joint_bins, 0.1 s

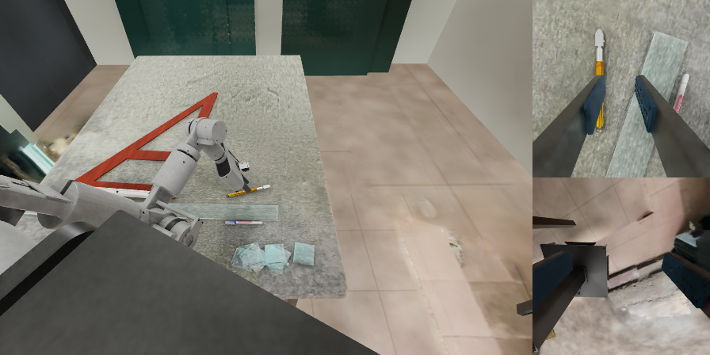R joints -49 57 79 -101 47 131 21, 417 -413 257, 3 3 -100, 1 -100 -3, 94. L joints -116 -95 87 -81 -11 90 45, 542 375 90, 29 -29 -91, -71 -71 0, 30. Torso joints 311. Base. Head 29 48. Camera 51 28 814, 58 31 -75, 47 -88 0

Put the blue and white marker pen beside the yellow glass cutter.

128 128 128 128 128 128 128 255 140 126 133 113 126 136 142 81 128 128 128 128 128 128
